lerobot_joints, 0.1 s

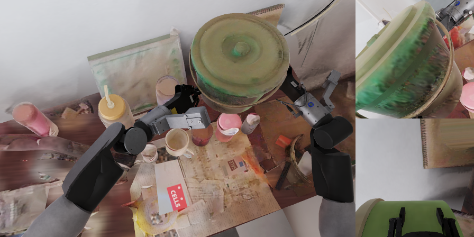R joints -8 22 28 -111 132 23 -33, 510 -367 241, 97 21 -8, -10 10 -99, 56. L joints -61 28 70 -95 -18 16 -22, 503 -145 239, 41 -84 -35, -76 -11 -64, 3. Camera 179 38 933, 35 -13 -93, -35 -94 0
{"right_j1.pos": -7.8, "right_j2.pos": 22.4, "right_j3.pos": 28.4, "right_j4.pos": -111.3, "right_j5.pos": 132.1, "right_j6.pos": 22.6, "right_j7.pos": -32.7, "right_grip.pos": 80, "left_j1.pos": -60.6, "left_j2.pos": 27.5, "left_j3.pos": 69.8, "left_j4.pos": -94.5, "left_j5.pos": -18.0, "left_j6.pos": 16.5, "left_j7.pos": -22.4, "left_grip.pos": 4}

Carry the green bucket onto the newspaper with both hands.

{"right_j1.pos": -15.2, "right_j2.pos": 15.1, "right_j3.pos": 29.8, "right_j4.pos": -122.6, "right_j5.pos": 131.3, "right_j6.pos": 24.9, "right_j7.pos": -33.9, "right_grip.pos": 80, "left_j1.pos": -55.3, "left_j2.pos": 34.6, "left_j3.pos": 66.8, "left_j4.pos": -103.0, "left_j5.pos": -18.5, "left_j6.pos": 9.8, "left_j7.pos": -23.1, "left_grip.pos": 6}
